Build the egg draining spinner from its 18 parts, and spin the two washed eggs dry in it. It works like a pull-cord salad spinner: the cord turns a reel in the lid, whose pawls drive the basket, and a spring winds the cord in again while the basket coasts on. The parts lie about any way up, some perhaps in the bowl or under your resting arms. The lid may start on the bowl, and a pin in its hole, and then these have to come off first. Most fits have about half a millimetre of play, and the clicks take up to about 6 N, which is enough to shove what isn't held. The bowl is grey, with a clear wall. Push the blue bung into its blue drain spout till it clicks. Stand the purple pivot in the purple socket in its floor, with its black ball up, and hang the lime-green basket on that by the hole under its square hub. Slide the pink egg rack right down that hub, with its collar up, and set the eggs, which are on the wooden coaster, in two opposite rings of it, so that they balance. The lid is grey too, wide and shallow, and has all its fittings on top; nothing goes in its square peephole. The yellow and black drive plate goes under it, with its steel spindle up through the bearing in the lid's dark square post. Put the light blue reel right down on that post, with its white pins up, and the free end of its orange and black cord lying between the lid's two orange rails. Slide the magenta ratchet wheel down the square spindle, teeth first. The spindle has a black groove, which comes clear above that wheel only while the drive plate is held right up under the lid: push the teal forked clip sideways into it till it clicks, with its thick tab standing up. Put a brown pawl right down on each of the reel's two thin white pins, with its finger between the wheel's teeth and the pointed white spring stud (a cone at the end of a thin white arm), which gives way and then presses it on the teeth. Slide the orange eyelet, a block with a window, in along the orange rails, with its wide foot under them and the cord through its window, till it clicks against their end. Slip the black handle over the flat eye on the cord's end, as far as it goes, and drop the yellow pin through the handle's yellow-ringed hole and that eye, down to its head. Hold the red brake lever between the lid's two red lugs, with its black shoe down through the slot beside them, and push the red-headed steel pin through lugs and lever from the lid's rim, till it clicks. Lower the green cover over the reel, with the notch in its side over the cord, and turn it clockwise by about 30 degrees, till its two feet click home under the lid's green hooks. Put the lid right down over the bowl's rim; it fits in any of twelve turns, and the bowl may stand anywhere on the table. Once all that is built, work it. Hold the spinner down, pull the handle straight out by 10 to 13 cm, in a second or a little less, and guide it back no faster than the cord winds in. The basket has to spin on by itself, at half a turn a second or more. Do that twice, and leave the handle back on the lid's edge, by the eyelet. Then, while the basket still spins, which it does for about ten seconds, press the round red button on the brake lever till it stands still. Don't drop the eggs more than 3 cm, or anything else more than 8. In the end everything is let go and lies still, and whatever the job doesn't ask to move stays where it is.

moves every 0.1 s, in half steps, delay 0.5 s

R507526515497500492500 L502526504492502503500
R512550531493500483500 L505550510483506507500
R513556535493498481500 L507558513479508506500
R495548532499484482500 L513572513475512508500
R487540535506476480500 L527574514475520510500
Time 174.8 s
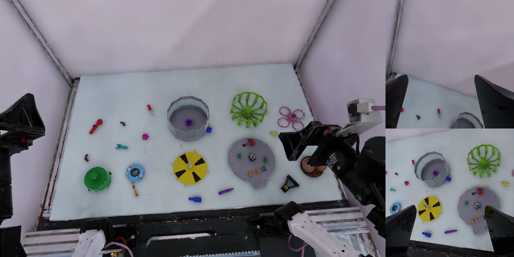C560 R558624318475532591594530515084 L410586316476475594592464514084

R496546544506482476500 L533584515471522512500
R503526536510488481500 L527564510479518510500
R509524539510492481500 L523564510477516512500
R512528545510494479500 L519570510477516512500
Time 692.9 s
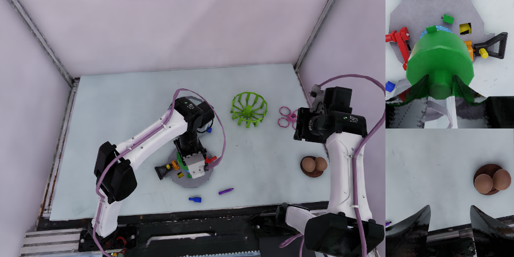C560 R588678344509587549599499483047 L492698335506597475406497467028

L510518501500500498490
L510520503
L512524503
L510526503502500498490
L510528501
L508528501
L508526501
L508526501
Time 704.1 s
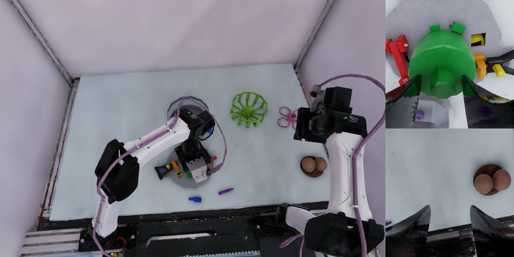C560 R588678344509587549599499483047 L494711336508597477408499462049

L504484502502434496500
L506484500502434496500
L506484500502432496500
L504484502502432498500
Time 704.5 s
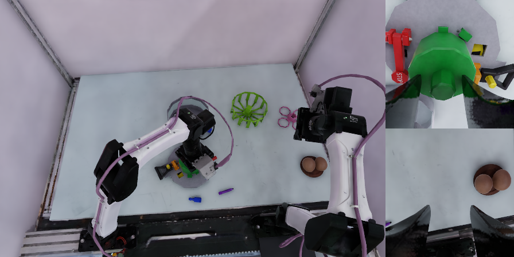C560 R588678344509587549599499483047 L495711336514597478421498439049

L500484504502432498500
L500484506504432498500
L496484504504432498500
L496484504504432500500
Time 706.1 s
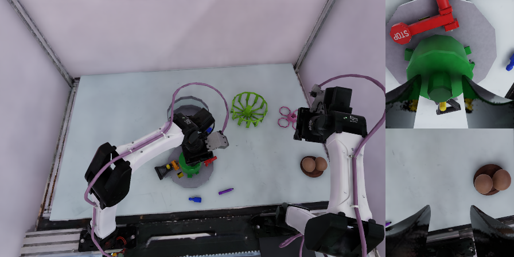C560 R588678344509587549599499483047 L496711338525597503522497402049

L494486498504496498500
L498486502
L504486504
L505486506
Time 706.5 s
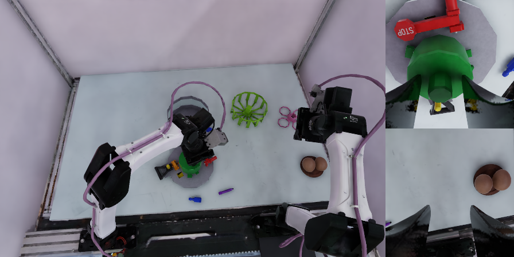C560 R588678344509587549599499483047 L496711339525597506530498405049

L506486504
L506488504
L506488504
L506492504
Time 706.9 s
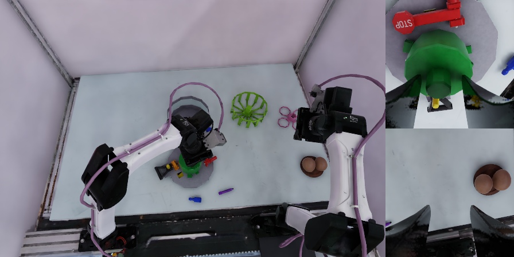C560 R588678344509587549599499483047 L494711338524597506533498405049

L506498504
L504500504
L504500504
L504500504
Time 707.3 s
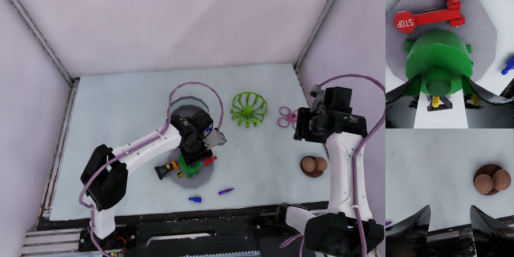C560 R588678344509587549599499483047 L494710338525597507533499406049

L506500504
L506500504
L504500504
L504500504
L504500504
L504500502
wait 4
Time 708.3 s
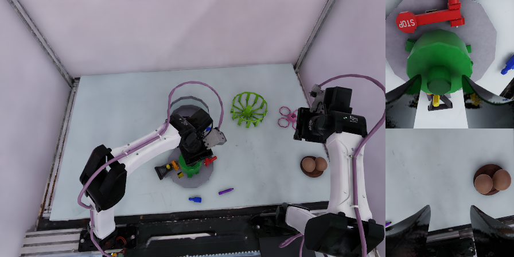C560 R588678344509587549599499483047 L495709338525596508533499405049

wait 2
L500502500498500502467
L502502500498500502467
L500502500498500502474
L498508498498500502489
L496508498498498502489
L498508498498500502489
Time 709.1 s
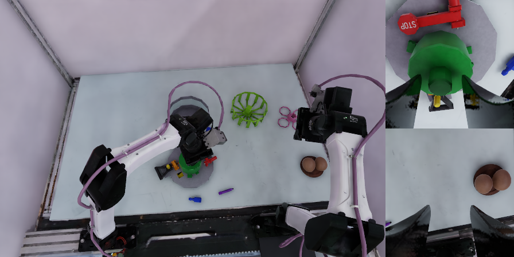C560 R588678344509587549599499483047 L495709338526596508532500405046

L498508498
L498506498
L498504498
L498504498
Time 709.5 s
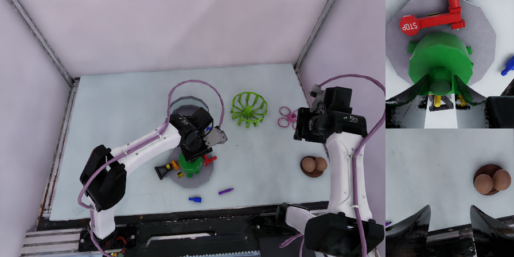C560 R588678344509587549599499483047 L495708339526596509532500405028

L498504498
L498504498
L498504498
L498504498
L498504498
L498504498
L498504498
L498504498
L498504498
L498504498
L498504498
L498504498
L495514488496506504490
L492524477491514507490
L487534467487520511490
L479542462483524513490
L477542462483520513490
L475548456481524514490
L476554450477524514490
L474556450477522516490
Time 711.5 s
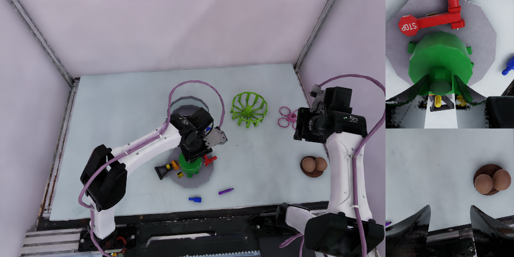C560 R588678344509587549599499483047 L495709339526596508530500405028

L480554448477524514490
L486552447475524512490
L492552445475526510490
L492554445475524510490
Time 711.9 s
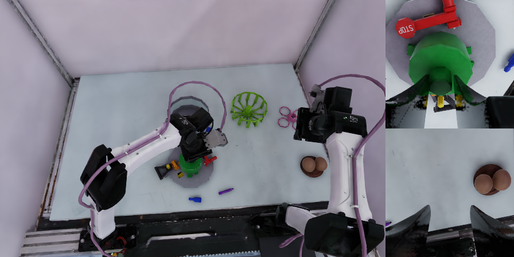C560 R588678344509587549599499483047 L496709338527596506523499403028

L495552443473528508490
L497552440473534508490
L495552443473538508490
L492552445473540508490
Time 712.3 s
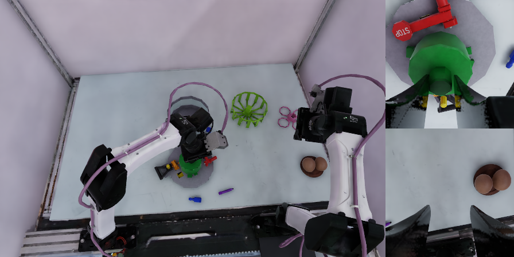C560 R588678344509587549599499483047 L496709338528596504516499401028

L490552445473532508490
L490552445473524508490
L490552447475516508490
L488552447475512508490
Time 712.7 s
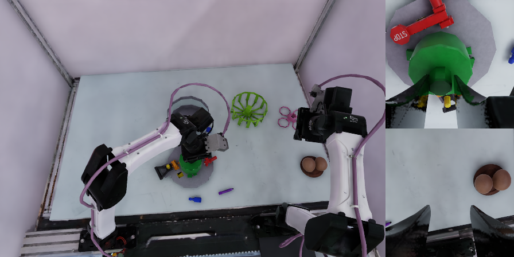C560 R588678344509587549599499483047 L496709338528596501507499400028

L488552449475510510490
L490550449475510510490
L490548451475508510490
L488552449475508510490
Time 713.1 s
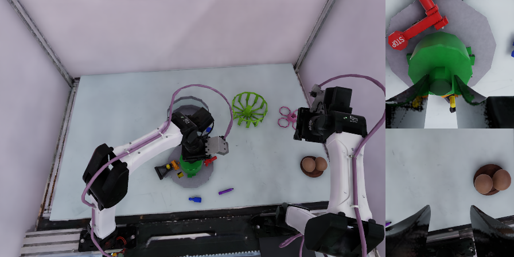C560 R588678344509587549599499483047 L496709337528596498496499400028

L489550461481508511490
L490548475487506509490
L489546487493506509490
L488546499497504510490
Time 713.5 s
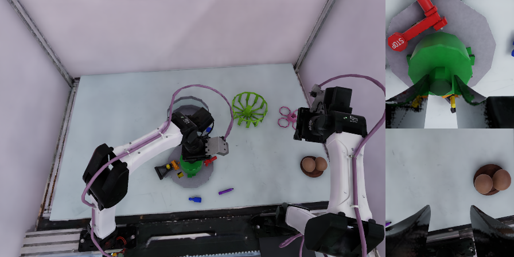C560 R588678344509587549599499483047 L497709337528596498495499400028

L488546497497504510490
L489544507501504510490
L489544515505502510490
L490542521509502511490
L490542521509502511490
L492542525511502509490
L491540533513502509490
L493540538517502509490
L494538544519502510490
L495538542519502510490
L495538542519502510490
L495538542519502510490
L495538542519502510490
L495538542519502510490
L495540542519502510490
L495538542519502510490
L495538542519502510490
L495540542519502510490
L499538538519514510490
L503538536521524510490
L505538537521536508490
L503538536521542508490
L499538540521546508490
L495538542521548510490
L495538542523550510490
L497538538521550510490
L493538534519540510490
L493538532517530509490
